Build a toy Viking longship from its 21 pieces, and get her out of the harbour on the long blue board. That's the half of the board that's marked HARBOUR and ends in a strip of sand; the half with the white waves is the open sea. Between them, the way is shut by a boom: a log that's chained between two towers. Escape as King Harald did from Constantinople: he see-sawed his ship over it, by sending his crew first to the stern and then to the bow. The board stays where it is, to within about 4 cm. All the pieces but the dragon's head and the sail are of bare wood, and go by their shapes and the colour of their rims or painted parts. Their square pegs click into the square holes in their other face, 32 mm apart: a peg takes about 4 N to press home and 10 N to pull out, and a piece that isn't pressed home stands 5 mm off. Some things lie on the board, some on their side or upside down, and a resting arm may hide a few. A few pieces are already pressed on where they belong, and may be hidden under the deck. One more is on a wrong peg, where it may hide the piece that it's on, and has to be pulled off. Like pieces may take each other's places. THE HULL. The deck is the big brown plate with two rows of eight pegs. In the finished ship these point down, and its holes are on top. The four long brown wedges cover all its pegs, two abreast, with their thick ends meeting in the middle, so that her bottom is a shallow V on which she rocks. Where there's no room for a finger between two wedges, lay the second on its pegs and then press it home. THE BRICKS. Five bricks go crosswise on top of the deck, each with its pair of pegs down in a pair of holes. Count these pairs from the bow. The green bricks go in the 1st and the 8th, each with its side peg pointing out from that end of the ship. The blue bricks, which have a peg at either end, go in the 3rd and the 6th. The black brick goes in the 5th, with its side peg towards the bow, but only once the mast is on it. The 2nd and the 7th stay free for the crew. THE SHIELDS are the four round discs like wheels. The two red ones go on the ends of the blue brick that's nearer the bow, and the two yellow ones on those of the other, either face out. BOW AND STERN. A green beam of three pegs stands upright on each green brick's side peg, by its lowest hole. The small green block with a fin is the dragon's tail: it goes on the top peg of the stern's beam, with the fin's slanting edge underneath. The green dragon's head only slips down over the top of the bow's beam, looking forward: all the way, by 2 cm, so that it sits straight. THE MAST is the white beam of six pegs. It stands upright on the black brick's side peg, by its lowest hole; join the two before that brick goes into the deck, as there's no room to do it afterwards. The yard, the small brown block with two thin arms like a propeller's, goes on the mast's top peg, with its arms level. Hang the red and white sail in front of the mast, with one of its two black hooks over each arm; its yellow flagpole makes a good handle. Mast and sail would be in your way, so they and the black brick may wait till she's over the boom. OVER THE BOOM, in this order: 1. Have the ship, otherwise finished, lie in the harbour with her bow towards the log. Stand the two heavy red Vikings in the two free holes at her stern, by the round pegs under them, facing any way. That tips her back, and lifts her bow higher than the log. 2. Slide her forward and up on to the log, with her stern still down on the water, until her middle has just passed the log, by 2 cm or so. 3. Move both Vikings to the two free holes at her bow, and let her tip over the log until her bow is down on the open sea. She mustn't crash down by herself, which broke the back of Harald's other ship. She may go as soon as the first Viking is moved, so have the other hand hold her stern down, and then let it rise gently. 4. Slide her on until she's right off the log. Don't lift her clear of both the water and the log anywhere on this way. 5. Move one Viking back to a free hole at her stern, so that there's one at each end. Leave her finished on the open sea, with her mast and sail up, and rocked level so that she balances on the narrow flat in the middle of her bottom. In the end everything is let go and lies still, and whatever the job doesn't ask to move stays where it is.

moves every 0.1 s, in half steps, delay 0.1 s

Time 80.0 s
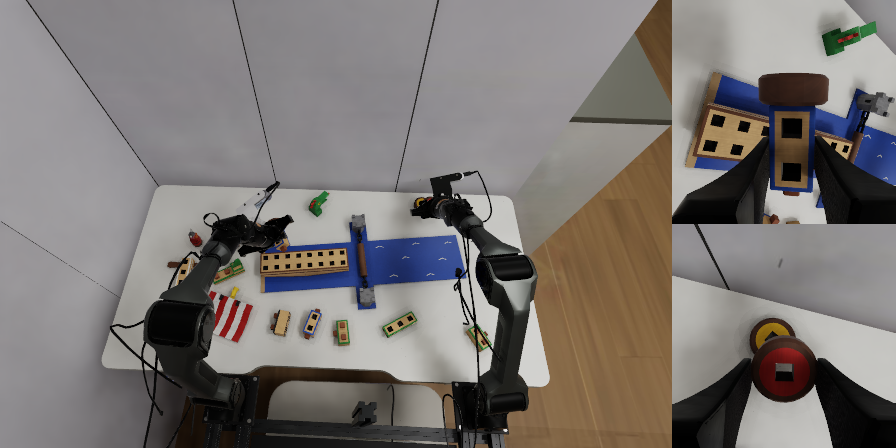C561 R572761408494580559597492521050 L463740365529589536579456544032

R328452462539442495490 L503496401486422455490
R330450450539442495490 L501502402486424455490
R335448436540442498490 L514496418490442467490
R338446426540442498490 L527490433493460478490
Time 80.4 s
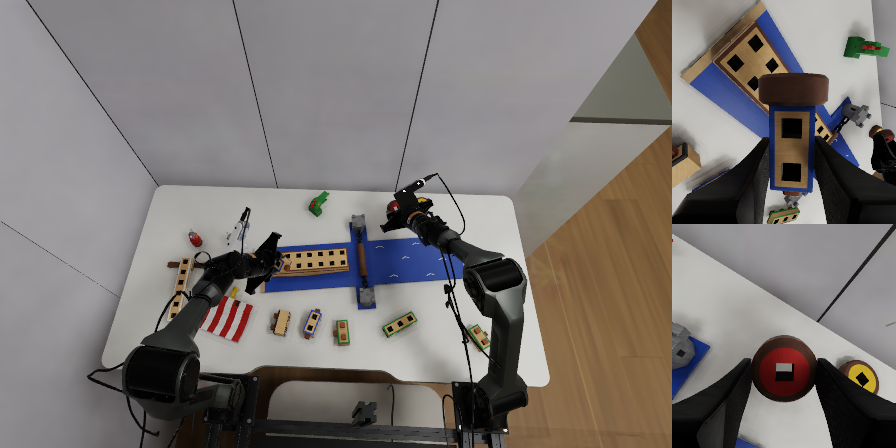C561 R544756401475568569586483548050 L464739348532584543541447574032

R345444413540444501490 L522490463497480489490
R350442404540444503490 L507496483498490496490
R361440392539446505490 L498500496
R366438383539446508490
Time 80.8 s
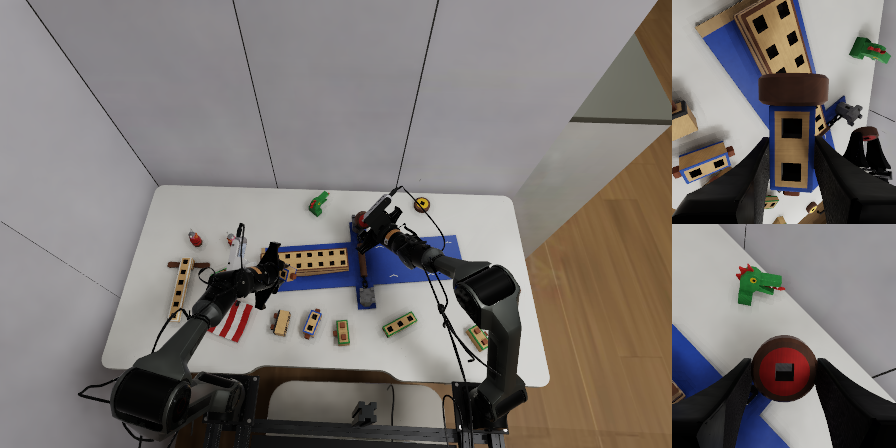C561 R519750387453555569567472568050 L468737342533583545526446580032

R376436371539448511490 L497500497
R386436364538448512490 L497500497
R398434353538450515490
R408434348536450516490
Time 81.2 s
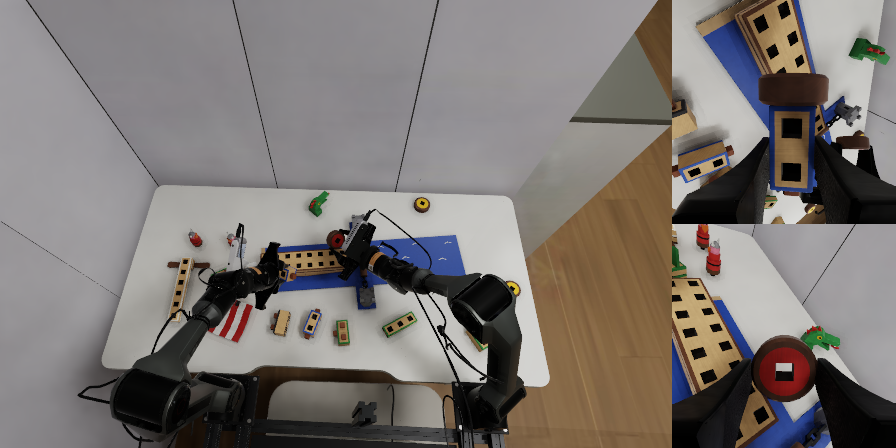C561 R499742366432540561547460579050 L468737342533583545526446580032

R422434344535452518490
R431434342534452519490
R437452387525464517490
R441472431518474513490
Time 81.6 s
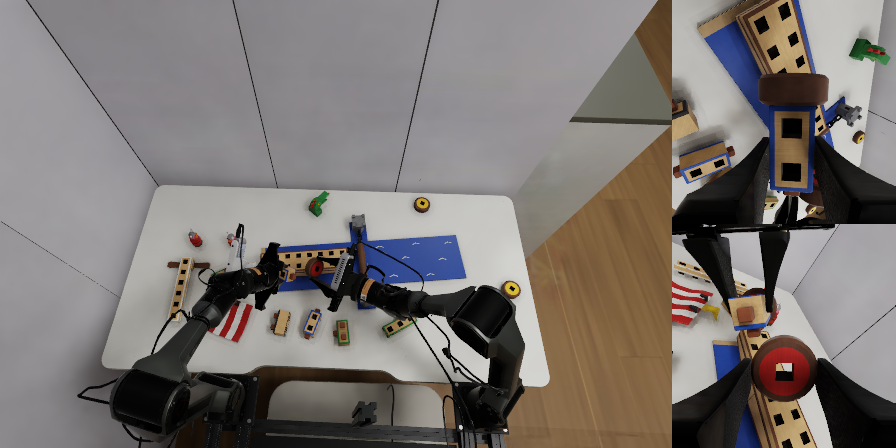C561 R486734342415524547530449581050 L467737342533583545526446580032

R460484470510486509490
R478492486506492505490
R488492492503496503490
R490490494
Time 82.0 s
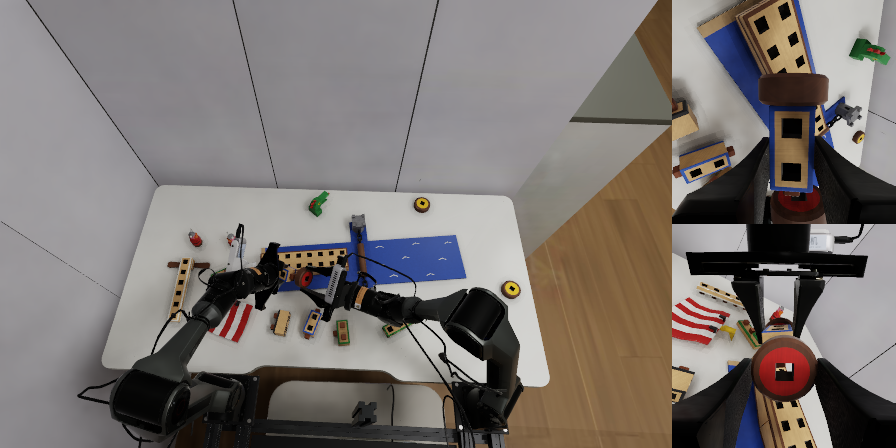C561 R481732336411519542526446580050 L467737342533583545526446580032

R490490494
R490490494
R493492493
R496496496
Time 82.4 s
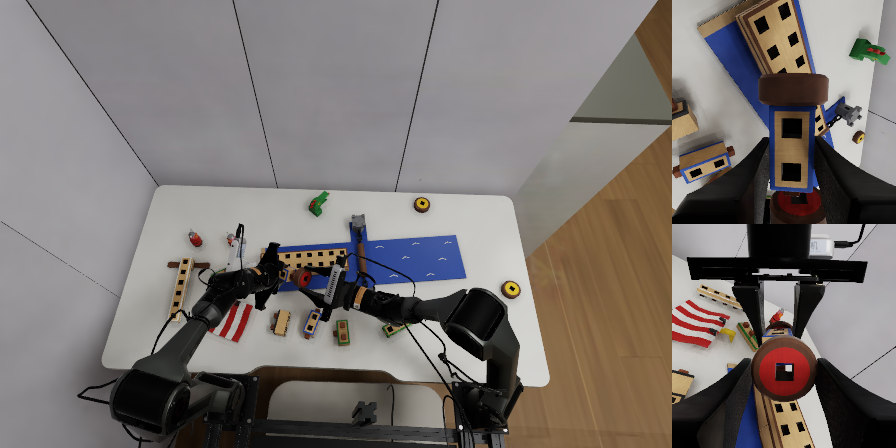C561 R480732336411518541526446580050 L467737342533583545526446580032

R499498499
hold
hold
hold
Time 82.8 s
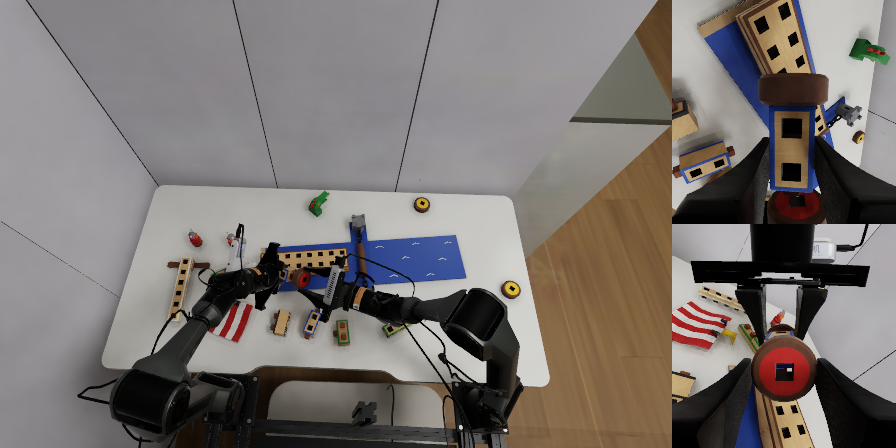C561 R479731335410517540525446580050 L467737342533583545526446580032

hold
R497500500501500501490
R496504499504500501490
R493506499
R490508499504502501490
R492506500
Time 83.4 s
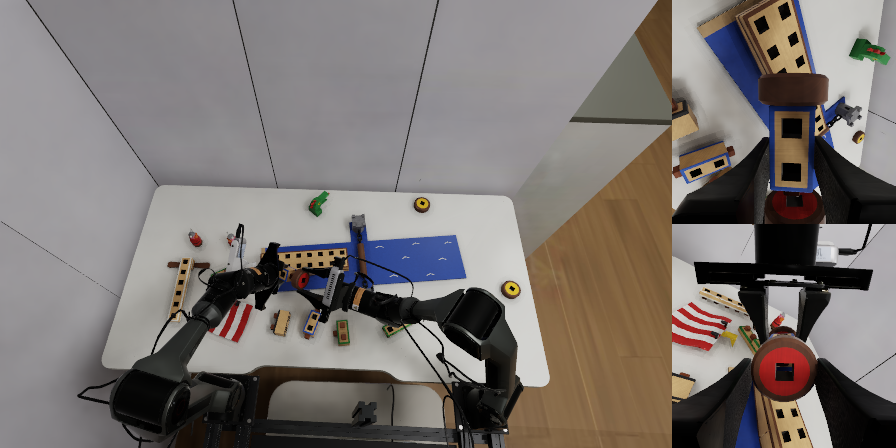C561 R478732335410516540525444579050 L467737342533583545526446580032

R492504503503504503490
R493504507
R493504507
R493504507
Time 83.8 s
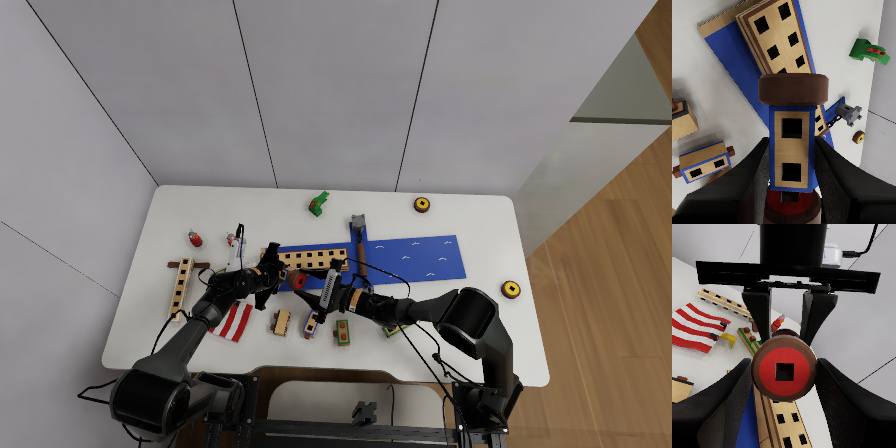C561 R477732335410514540526443578050 L467737342533583545526446580032

R493504507
R495502506
R496502504
R497504503 L503502497
